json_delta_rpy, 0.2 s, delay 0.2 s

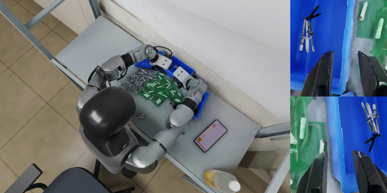R 414 -23 42, 22 57 -80, 97 -5 23, 24. L 408 61 41, 24 -61 -75, -97 -12 -22, 25. Camera 30 -128 881, 23 20 -95, 67 -74 0

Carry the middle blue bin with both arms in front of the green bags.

{"right": {"position": {"x": -0.6, "y": 0.2, "z": -0.1}, "rotation": {"roll": 0.0, "pitch": 0.1, "yaw": 0.2}, "grip": 0.00}, "left": {"position": {"x": -0.2, "y": -0.1, "z": 0.0}, "rotation": {"roll": -0.3, "pitch": -0.4, "yaw": -0.1}, "grip": 0.00}}
